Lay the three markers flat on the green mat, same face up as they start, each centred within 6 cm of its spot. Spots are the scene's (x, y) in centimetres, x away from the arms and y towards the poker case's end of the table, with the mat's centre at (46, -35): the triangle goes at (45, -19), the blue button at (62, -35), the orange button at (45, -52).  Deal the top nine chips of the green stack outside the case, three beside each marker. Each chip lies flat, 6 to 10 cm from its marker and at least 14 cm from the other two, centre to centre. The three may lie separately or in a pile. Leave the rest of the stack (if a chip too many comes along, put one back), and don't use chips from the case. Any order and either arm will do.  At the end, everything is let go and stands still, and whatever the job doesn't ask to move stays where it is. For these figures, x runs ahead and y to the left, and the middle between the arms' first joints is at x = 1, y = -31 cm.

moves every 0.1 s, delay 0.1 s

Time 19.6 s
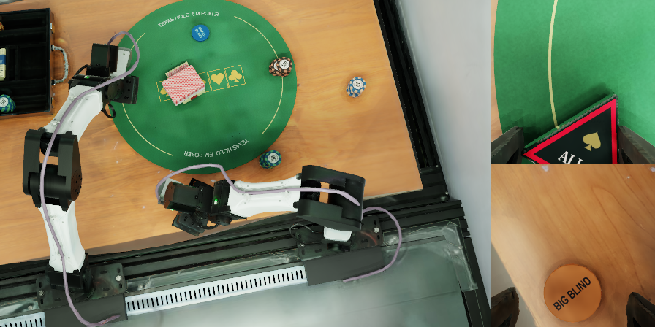C575 R463845313458589515536501593067 L420855394504590543599503484057

R504517499502502497500
R504517499502502498500
R503515499502502498500
R501514499502502498500
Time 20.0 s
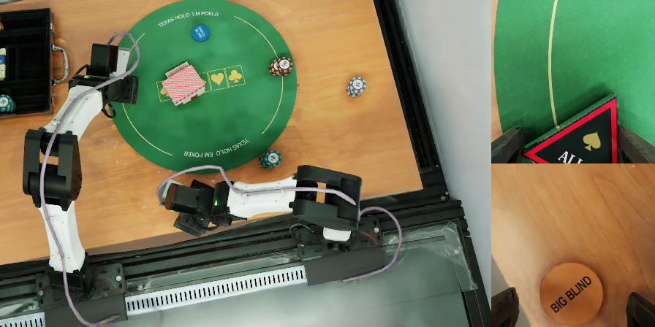C575 R463848313459590515536501593067 L420855394504590543599503484057

R500513499502502498500
R501514499502502498500
R502515499502502498500
R502515499502503498500
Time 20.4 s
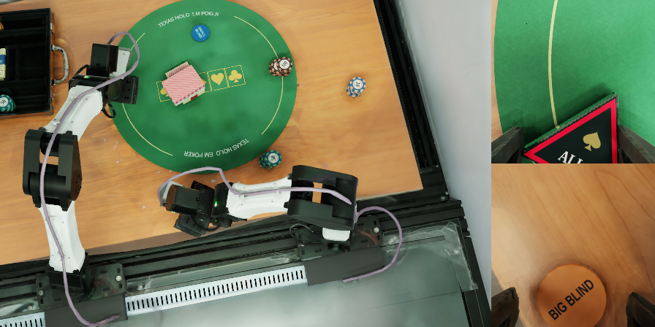C575 R463851312459590515536501593067 L420855394504590543599503484057

R502513499502503498500
R502512499502503498500
R502512500502502498500
R502511500502502498500
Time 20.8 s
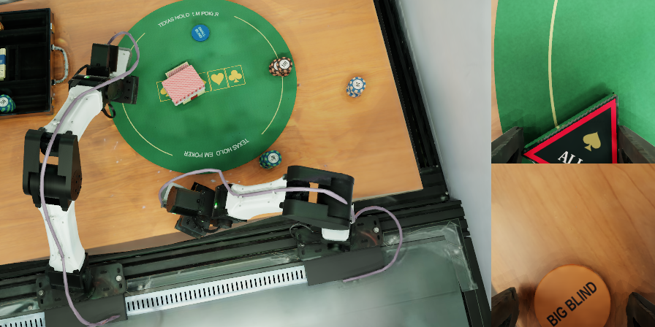C575 R463853312458590515536501593067 L420855394504590543599503484057

R503511500502502498500
R505511499502502497500
R500500500500500500500
R500500500
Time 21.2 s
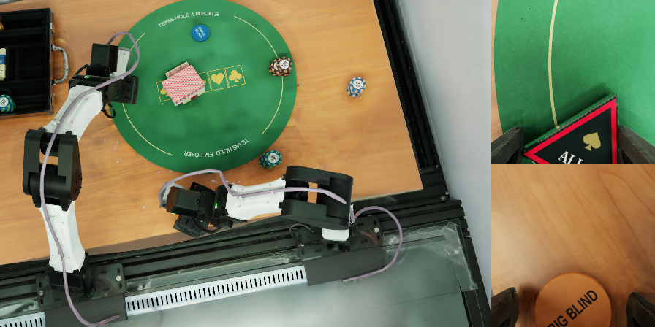C575 R462853313456589515536501593067 L420855394504590543599503484057

hold
hold
R500500499500500500469 L500498500500500500514
R500500499500500500469 L500496500500500500509
R500500499501500500480 L500496500500500500523
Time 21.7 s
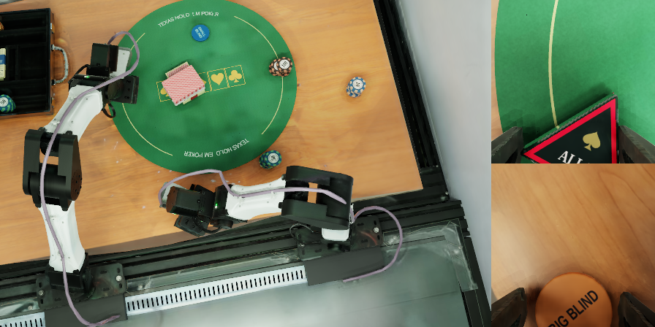C575 R462853312456589515536502593052 L420855395504590543599503484063

R500500500501500500489 L499496499499500500514
R501500500501500500489 L499494498499500500510
R501500500501500500489 L499492497
R501485500501501499490 L499479495
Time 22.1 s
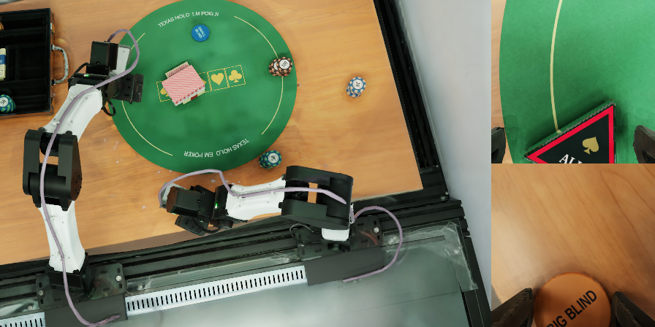C575 R462853312456589515536502593048 L420853396504589545599503484081

R501469501 L499466494
R507462512501506499490 L495446488499497500500
R509457524501511501490 L491431482501495500500
R522469545501519500490 L481427465502492500500
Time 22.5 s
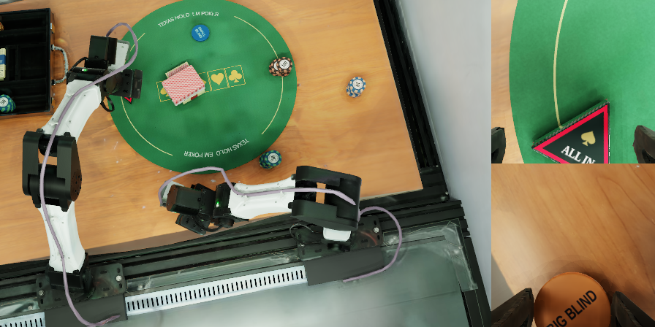C575 R463847313456588515536502593048 L420848396504590543599503485081

R535483562500526497490 L473429454503491500500
R541493569500531496490 L464446438502489500500
R543498568500533495490 L455469425499487500500
R542500564500533495490 L449489419498486501500
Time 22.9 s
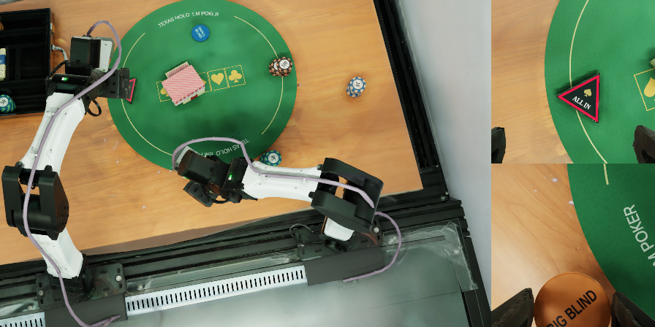C575 R471841331460588525557503582048 L415825386502586550600503491081

R542500562500533496490 L449497420499486501500
R540498563500534496490 L454501426500488500500
R538497563500534497490 L458503434501490500500
R536497565501534497490 L469510452502493500500
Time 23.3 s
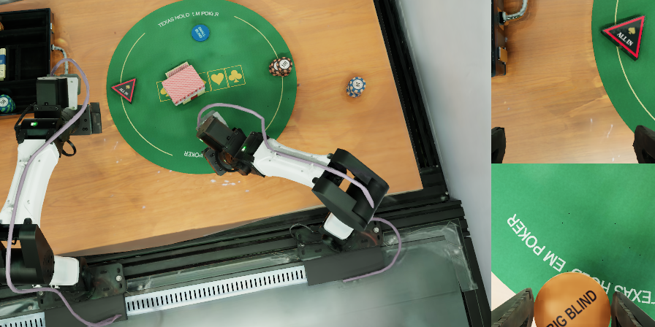C575 R482841348470589533578503563048 L402823364495587549600504504081

R536498565501534496490 L480519465501496500500
R539499566500534496490 L492519480
R540498568500534496490 L497514490
R541501567500533496490 L499505495
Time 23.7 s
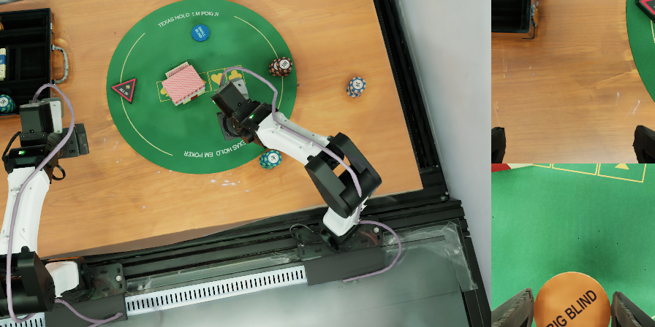C575 R493841371484590541595502531048 L394826352490586550599504513081

R541504565500531495490 L499503496
R533514550499526495490 L499504495
R527522537499521496490 L499504494
R517525518499515496490 L499504493
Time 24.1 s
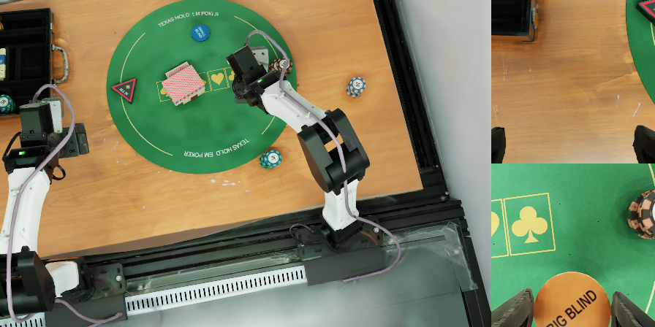C575 R502842390496590544600502506048 L393826352490586551599504513081

R509524510501510497490 L499504493
R504515510503507498490 L499505493
R503511509504505498490 L499504493
R505509505502505497490 L499505493
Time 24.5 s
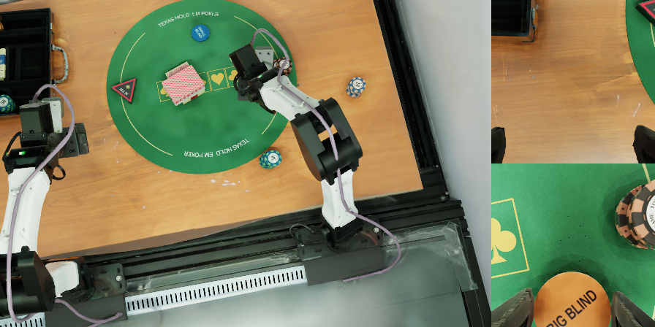C575 R505850393501591541600500498048 L393826352490586551599504513081

R507509502501505497490 L499505493
R507508501501505496490 L499505493
R507507501501504496490 L499504493
R507507500500504496490 L499505493
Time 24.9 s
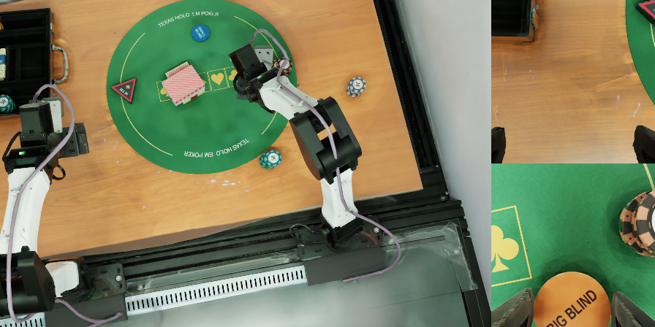C575 R505850394500590543600501497048 L393826353490585551599504513081

R507507500500504496490 L500504493
R508507499500504496490 L500503494
R508507499500504496490 L500503494
R508507499500504496490 L500503495
R507507500500504496490 L500503495
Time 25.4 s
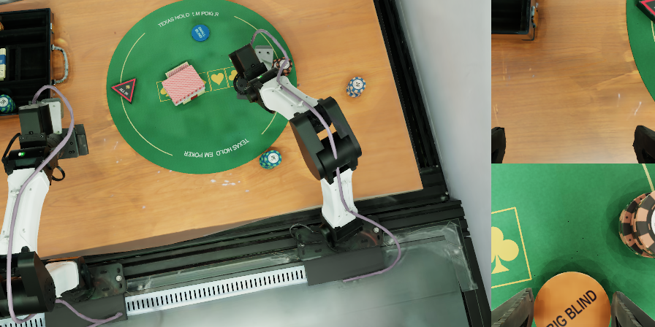C575 R505850395500590543600502497048 L393826352490586551599504512081

R507507500500504496490 L500503495
R506506500500503496490 L500503495
R505505500500503497490 L500503495
R505504500500503497490 L500502495
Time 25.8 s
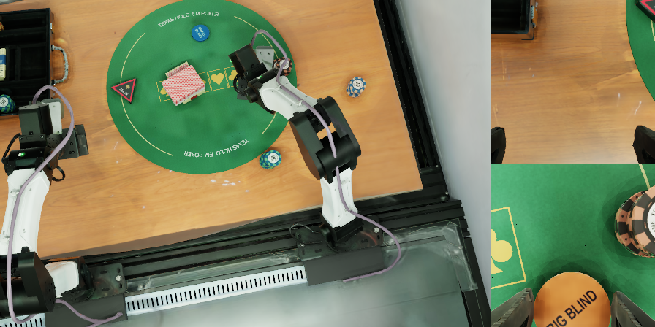C575 R505851395502590544600500496048 L393827352490586551599504512081

R504504499500502498490 L500501497
R504504499500502498490
R504504499500502497490
R504504500499502497490
